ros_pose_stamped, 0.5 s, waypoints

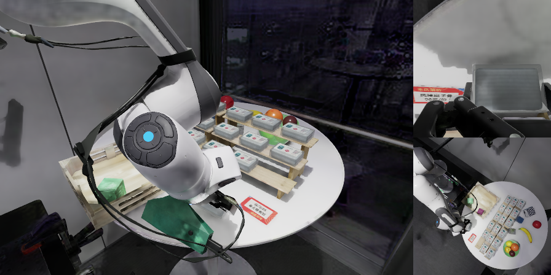R 497 -189 38, 52 22 -83, -25 96 10, 76. Camera 200 -490 453, 60 64 -49, 73 -69 -1
pose: {position: {x: 0.4972, y: -0.1888, z: 0.0378}, orientation: {x: -0.107, y: 0.950, z: 0.086, w: 0.282}}
gripper: {position: 0.0763}

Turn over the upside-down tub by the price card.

pose: {position: {x: 0.4797, y: -0.1863, z: 0.0417}, orientation: {x: -0.125, y: 0.919, z: 0.062, w: 0.368}}
gripper: {position: 0.0369}
